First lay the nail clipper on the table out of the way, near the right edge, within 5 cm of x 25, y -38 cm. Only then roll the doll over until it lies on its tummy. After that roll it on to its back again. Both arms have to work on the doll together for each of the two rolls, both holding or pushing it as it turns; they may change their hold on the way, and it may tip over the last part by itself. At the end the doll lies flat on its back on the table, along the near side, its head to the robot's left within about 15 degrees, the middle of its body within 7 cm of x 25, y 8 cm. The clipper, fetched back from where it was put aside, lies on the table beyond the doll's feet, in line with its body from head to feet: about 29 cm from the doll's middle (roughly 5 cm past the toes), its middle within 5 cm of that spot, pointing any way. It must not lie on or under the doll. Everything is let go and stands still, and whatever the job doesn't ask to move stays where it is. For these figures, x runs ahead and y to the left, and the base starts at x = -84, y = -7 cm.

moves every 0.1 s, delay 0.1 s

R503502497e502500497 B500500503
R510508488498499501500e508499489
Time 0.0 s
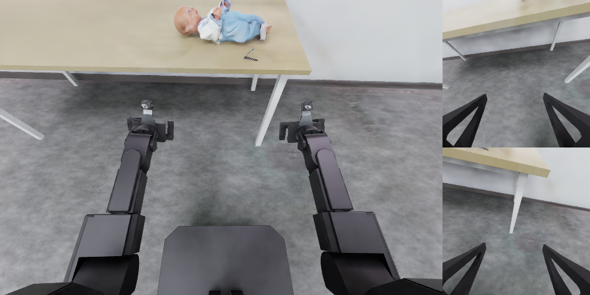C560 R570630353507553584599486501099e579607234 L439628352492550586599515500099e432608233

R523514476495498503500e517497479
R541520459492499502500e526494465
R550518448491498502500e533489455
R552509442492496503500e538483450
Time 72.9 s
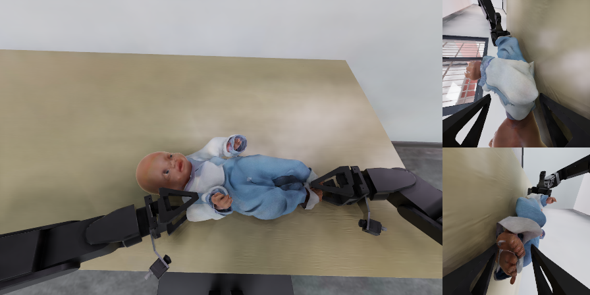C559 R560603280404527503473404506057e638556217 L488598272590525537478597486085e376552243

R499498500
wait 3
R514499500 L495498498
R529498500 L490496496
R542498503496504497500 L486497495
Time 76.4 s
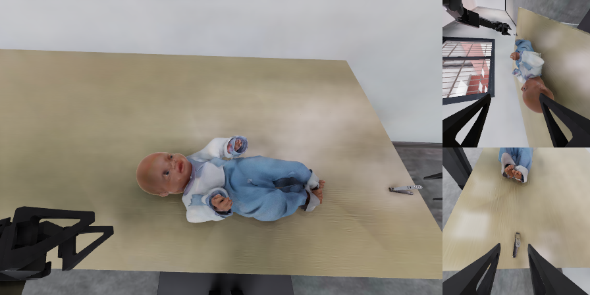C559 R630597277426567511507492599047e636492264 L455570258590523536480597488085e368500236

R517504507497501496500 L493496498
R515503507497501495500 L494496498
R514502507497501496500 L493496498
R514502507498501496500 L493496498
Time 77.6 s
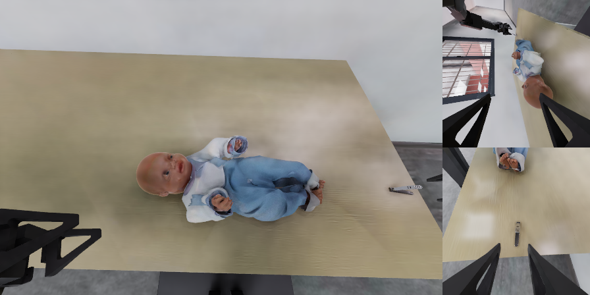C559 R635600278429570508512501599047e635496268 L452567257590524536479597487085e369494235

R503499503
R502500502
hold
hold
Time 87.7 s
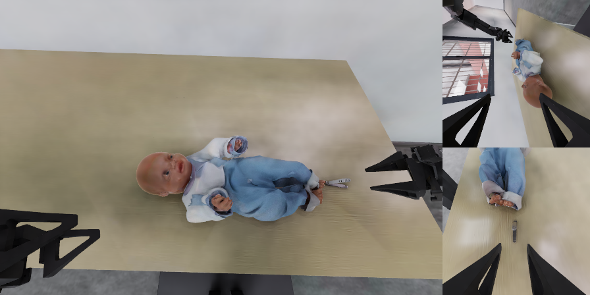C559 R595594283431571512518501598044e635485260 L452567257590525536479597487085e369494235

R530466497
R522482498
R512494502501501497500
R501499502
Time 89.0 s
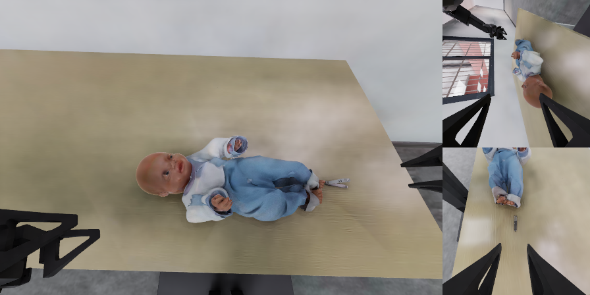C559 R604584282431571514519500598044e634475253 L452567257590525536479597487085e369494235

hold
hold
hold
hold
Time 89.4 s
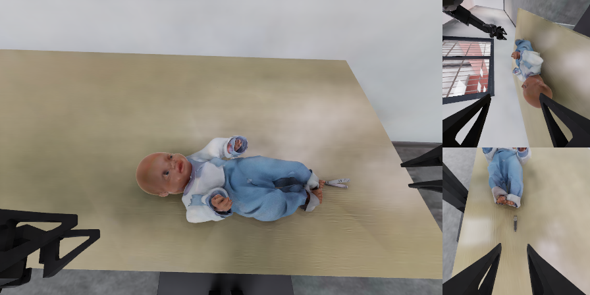C559 R604584282431571514519499598044e634475253 L452567257590525536479597487085e369494235

done
